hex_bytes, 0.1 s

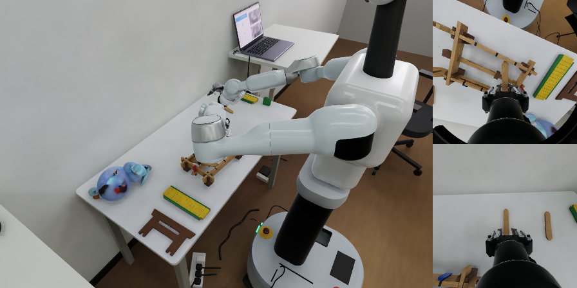R -36 916 1229, -40 87 30, 60 0 80, 38. L -79 903 878, -24 97 6, -25 -1 -97, 23. Camera 962, 0 67 74, 100 0 0

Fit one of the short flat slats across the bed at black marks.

8008008008008008008A48017FE805805800820FFF
